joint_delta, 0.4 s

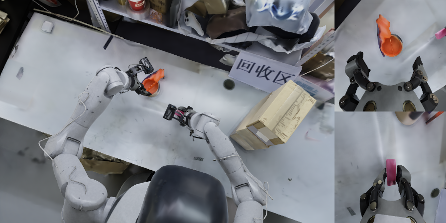R joints -43 -75 36 -89 -60 -31 65, 440 63 62, 25 50 -83, 97 -12 21, 27. L joints 51 -47 -66 -89 34 -24 -71, 515 271 120, 39 -35 -85, -66 -75 0, 120. Camera 183 45 1206, 21 7 -98, 31 -95 0

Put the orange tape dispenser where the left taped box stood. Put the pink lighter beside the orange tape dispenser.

R549427494619507463469480 L500583487467423496491501
